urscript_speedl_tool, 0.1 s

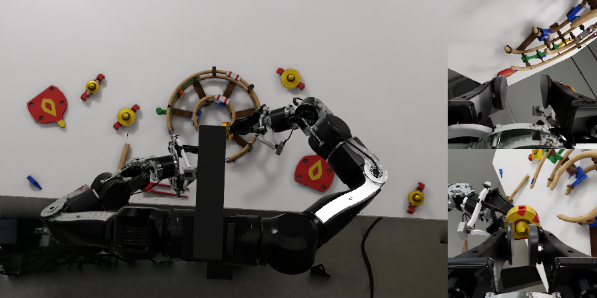R 30 1391 263, -85 48 -21, 36 83 43, 16. L -56 1455 192, 81 52 28, -3 -44 90, 49. Camera 1560, 0 99 15, 100 0 0

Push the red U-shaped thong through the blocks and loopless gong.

speedl(in_tool([0.000, 0.000, 0.000, 0.00, 0.00, 0.00]), a=5) # right
rq_move(255) # right
speedl(in_tool([0.136, -0.180, -0.058, 0.80, -0.16, -0.32]), a=5) # left
rq_move(104) # left
